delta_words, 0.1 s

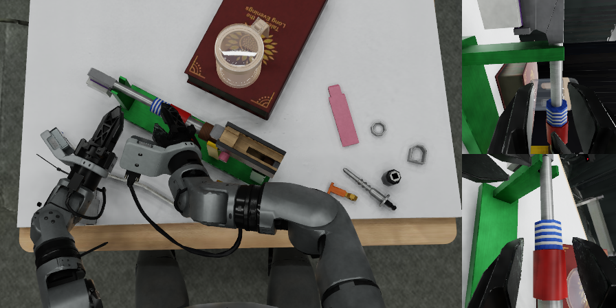R -113 826 212, -40 48 78, 33 -72 61, 40. L -189 848 223, 42 5 91, 7 -100 2, 28. Camera 952, 0 98 18, 100 0 0

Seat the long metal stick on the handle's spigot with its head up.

R left 5 up 4 near 1 tipaway 1 ccw 1 open 1 L right 8 up 5 away 5 tipaway 1 ccw 1 tipright 4 open 1
